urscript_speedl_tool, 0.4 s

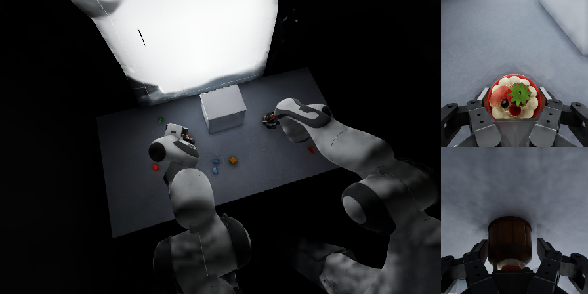R 253 980 482, -45 82 35, -64 -3 -77, 64. L -182 986 368, 12 87 47, 97 -1 -23, 61. Camera 1009, 0 95 32, 100 0 0

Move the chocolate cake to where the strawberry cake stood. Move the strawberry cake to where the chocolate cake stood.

speedl(in_tool([0.000, 0.000, 0.001, 0.01, -0.01, 0.00]), a=5) # right
rq_move(236) # right
speedl(in_tool([0.000, -0.001, 0.001, 0.01, 0.00, 0.00]), a=5) # left
rq_move(216) # left
